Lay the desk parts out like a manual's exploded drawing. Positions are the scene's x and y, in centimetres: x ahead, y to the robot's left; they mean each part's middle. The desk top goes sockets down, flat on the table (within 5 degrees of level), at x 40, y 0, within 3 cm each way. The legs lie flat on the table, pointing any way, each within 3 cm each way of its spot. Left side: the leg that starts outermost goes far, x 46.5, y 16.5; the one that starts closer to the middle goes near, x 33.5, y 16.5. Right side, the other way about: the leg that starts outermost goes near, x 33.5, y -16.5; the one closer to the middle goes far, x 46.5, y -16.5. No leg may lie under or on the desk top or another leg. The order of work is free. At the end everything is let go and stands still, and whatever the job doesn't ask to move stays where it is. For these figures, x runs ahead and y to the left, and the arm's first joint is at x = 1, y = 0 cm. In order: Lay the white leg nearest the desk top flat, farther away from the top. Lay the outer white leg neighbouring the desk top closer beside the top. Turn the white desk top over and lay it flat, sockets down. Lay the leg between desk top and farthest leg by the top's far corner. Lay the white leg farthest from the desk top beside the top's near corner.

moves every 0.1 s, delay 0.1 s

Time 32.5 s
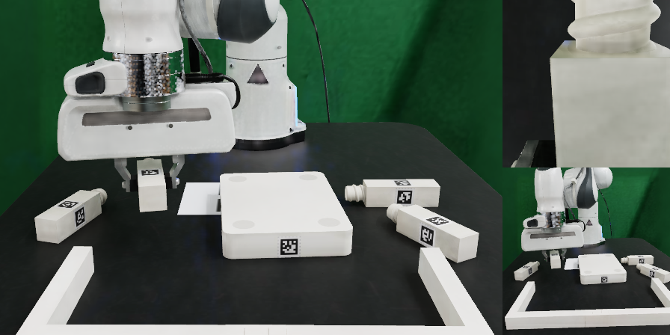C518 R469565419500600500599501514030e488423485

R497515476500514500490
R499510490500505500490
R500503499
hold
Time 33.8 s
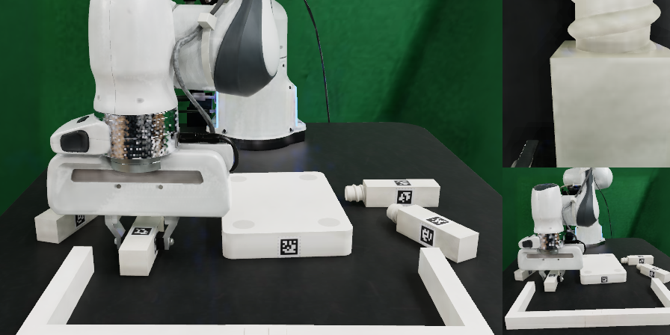C518 R468578410499600500600501496030e488434472

R500501499500500500525
R500501499500500500520
hold
hold
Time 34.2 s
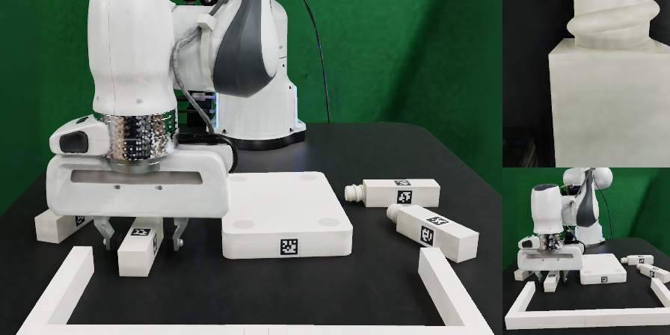C518 R468578410499600500600501496053e488434472

hold
R500492500
R500484500
R500467502
R499457504
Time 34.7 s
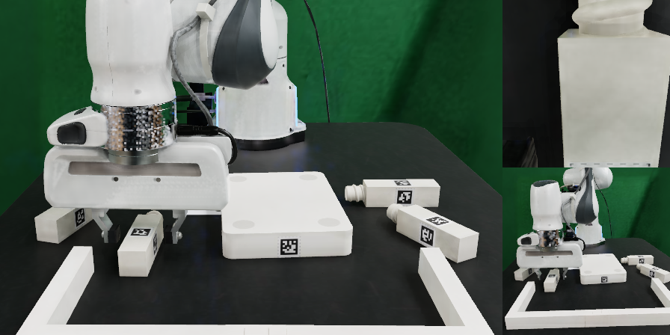C518 R468573409499600500600501496053e488431474

R488466513501503500500
R478481520501507500500
R462499531500510500500
R454503537499512500500
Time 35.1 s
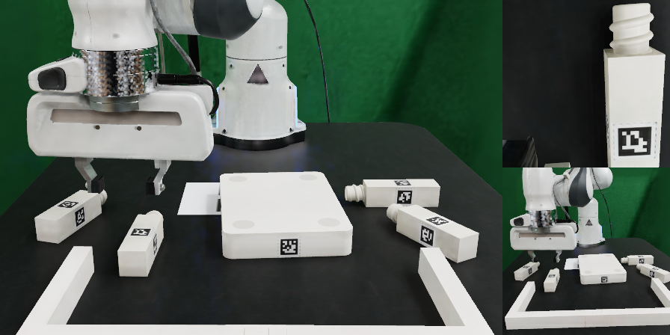C518 R461562415499600501599501488053e488424484

R455506537499511500500
R462507532500510500500
R479505517500506499500
R489504509500503500500
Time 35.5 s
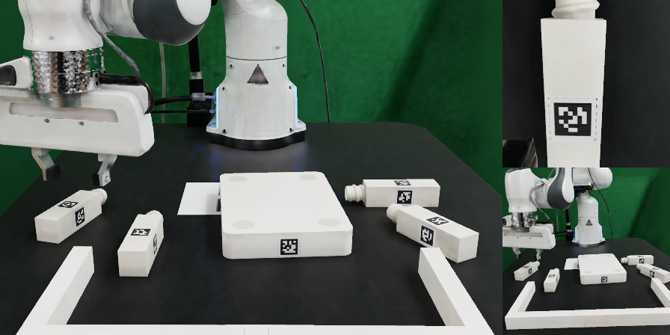C518 R444564429499600501596501472053e483423487

R498501502
hold
hold
hold
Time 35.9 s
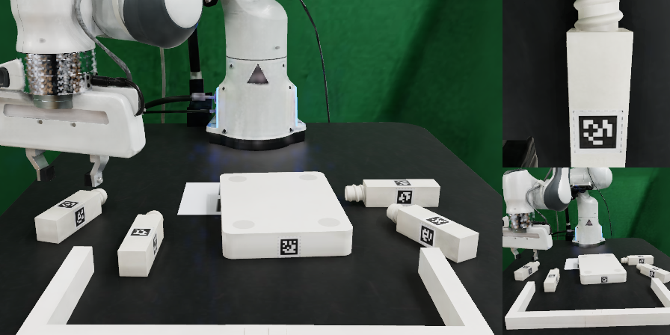C518 R442565430499600501595501470053e481424486

R501511501
R501522501
R500532500
R498533498
R498519498
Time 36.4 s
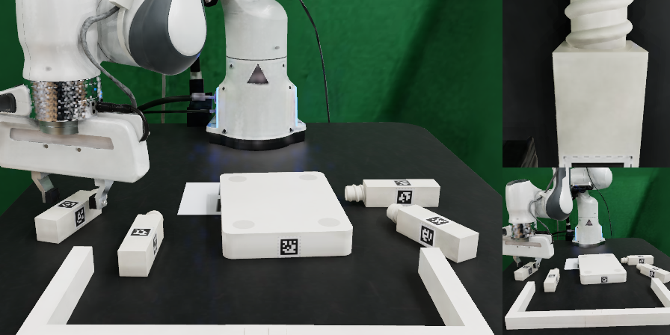C518 R442574431499600501595501470053e479428481

R500506498
R501497499
hold
hold
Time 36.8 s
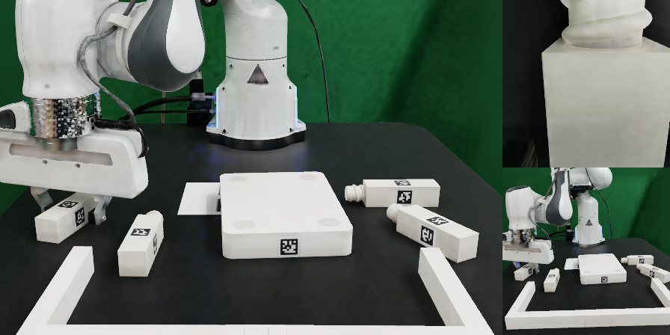C518 R442578431499600501595501470053e477431478

hold
hold
R500500500499500499460
R500500500500500499460
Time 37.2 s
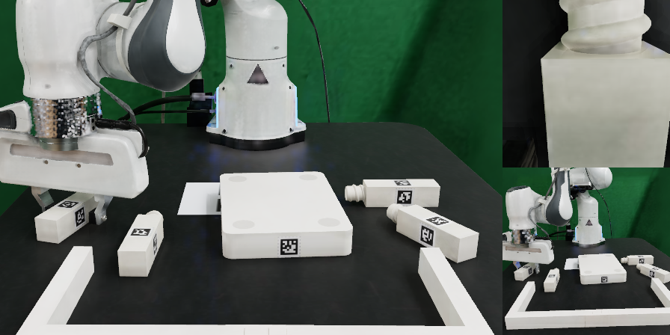C518 R442578431499600501595501470046e477431478

R499500500500500500461
R500500499500499500471
R500492499500500500471
R500483500500500500471
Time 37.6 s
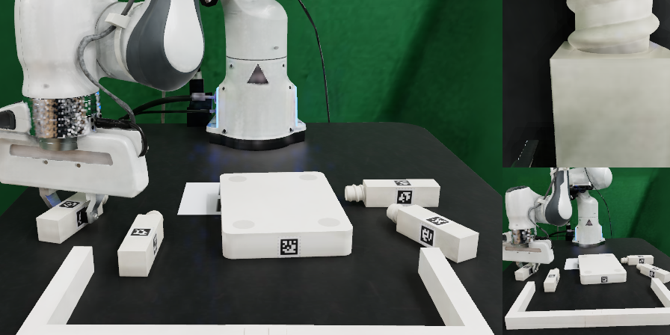C518 R442578431500600500596500471030e477430479

R508469505500502500490
R516463509501505500490
R533475518501510500490
R545490525501514501490
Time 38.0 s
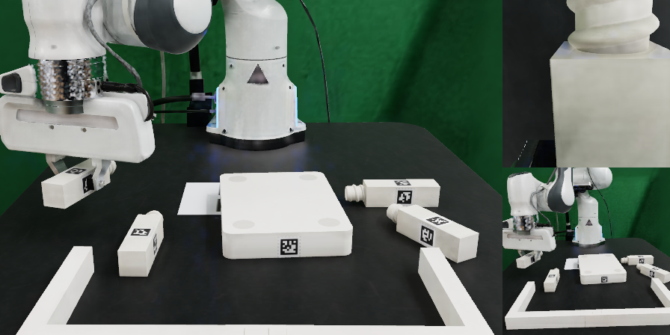C518 R447566433500600500594500465030e483423486

R546509526500514501490
R539515521499512501490
R520514511500507500490
R508511504500503500490
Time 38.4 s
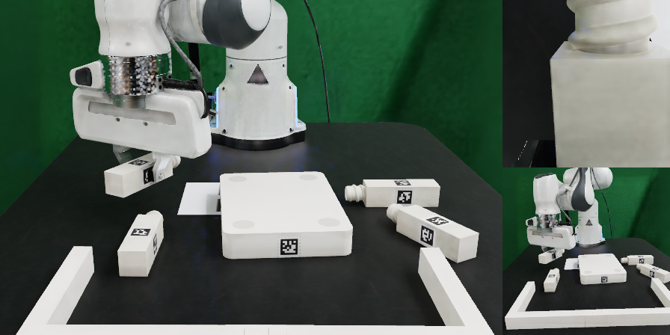C518 R464568442500600501586500449030e489420489

R500505499
R499502499
hold
hold
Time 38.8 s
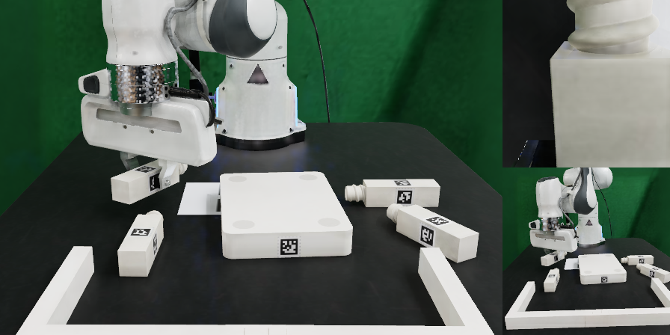C518 R465570443500600501585500447030e489421487

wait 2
R500507499
R500515500
R500519500
R499517499
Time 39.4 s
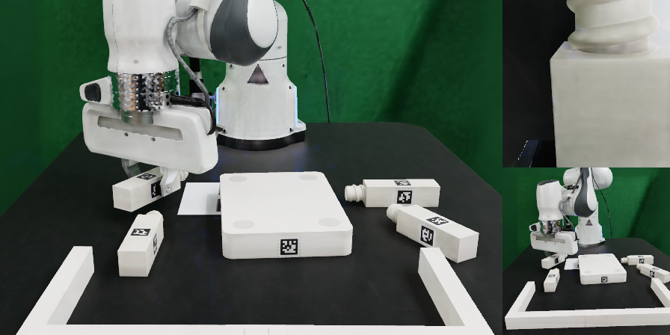C518 R465574443500600501585500447030e488423485

R500509498
R499505499
R499502500500500500525
R500501500500500500525
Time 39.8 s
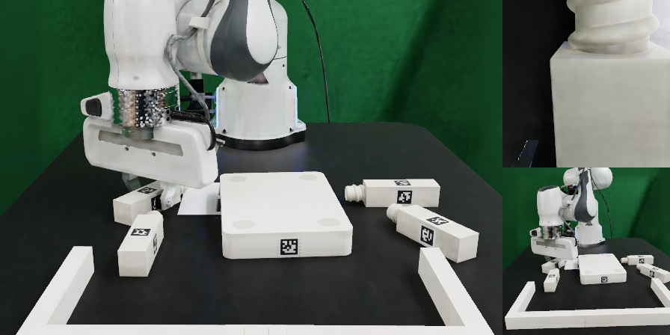C518 R465578442500600501585500447032e485426481

R500501500500500500520
hold
hold
hold
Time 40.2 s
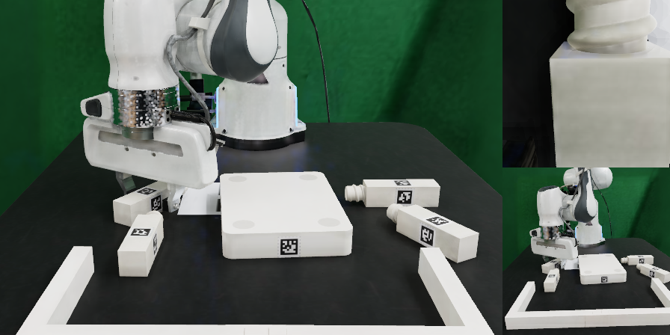C518 R465578442500600501585500447053e486426481

R500491500
R500481500
R501461501
R501448502
R502452502
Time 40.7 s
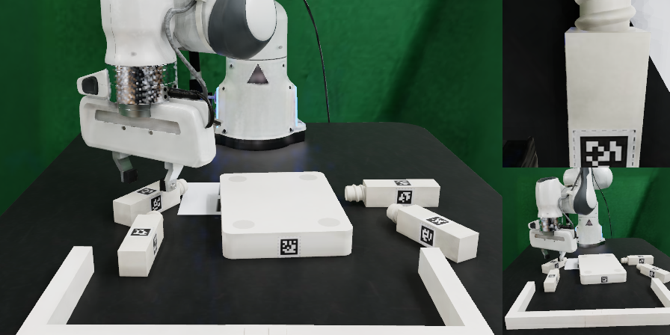C518 R465567442500600500585500447053e490420489

R501463503
R499484503
R500494502
R502501501
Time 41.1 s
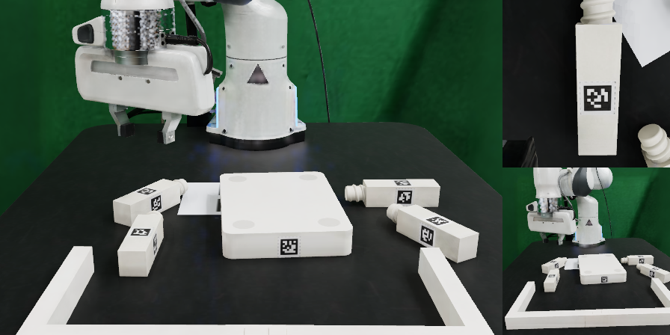C518 R464554442500600500585500447053e493413505

hold
hold
hold
hold
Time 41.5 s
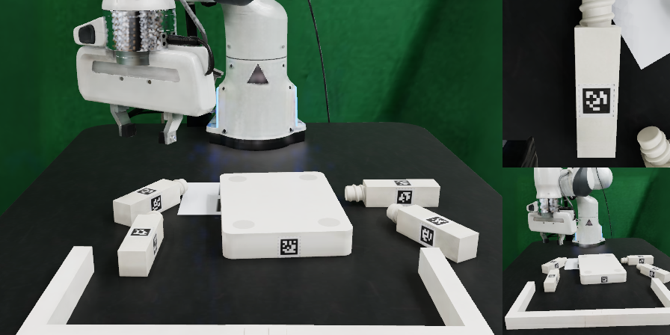C518 R465554442500600501585500447053e493413505

hold
hold
hold
hold
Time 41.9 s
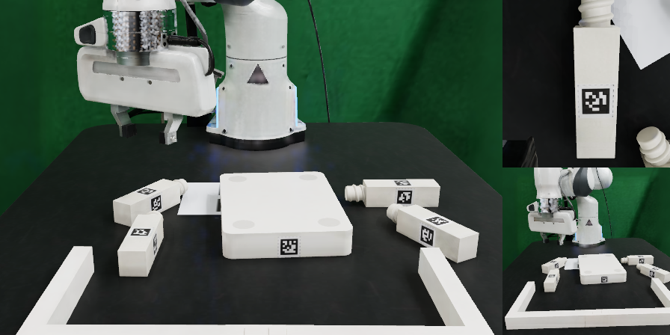C518 R465555442500600501585500447053e493413505

hold
hold
hold
hold
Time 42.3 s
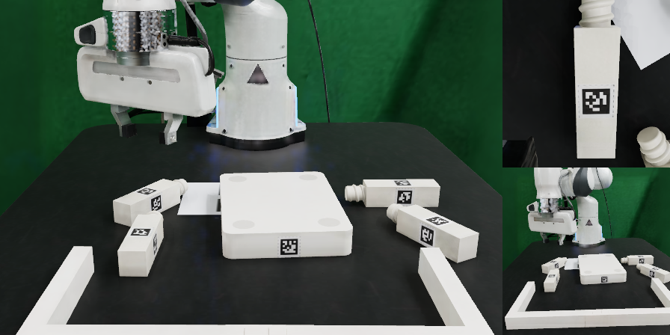C518 R465555442500600501585500447053e493413505

hold
hold
hold
hold
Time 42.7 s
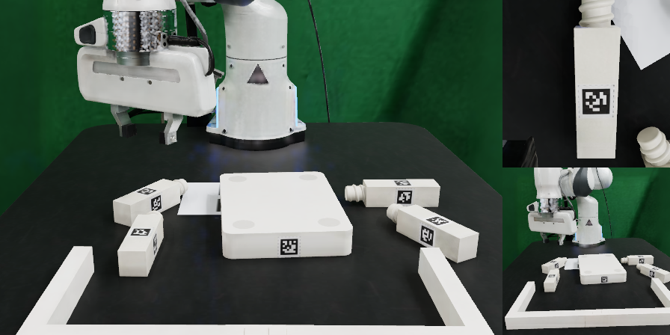C518 R465555442500600501585500447053e493413505

done
